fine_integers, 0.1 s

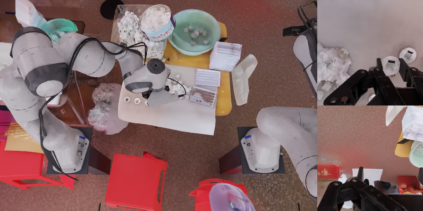R 352 -524 396, 48 2 -88, -3 100 1, 87. L 220 45 60, 4 3 -100, -25 97 2, 32. Camera -265 11 1217, 36 2 -93, 0 -100 -2
35228,-52442,39595,-338,26371,238,8711,21997,4508,6023,-3965,30721,418,3194

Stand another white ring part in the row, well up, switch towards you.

35227,-52445,39594,-337,26371,238,8709,20345,3409,5035,-1641,31270,228,40
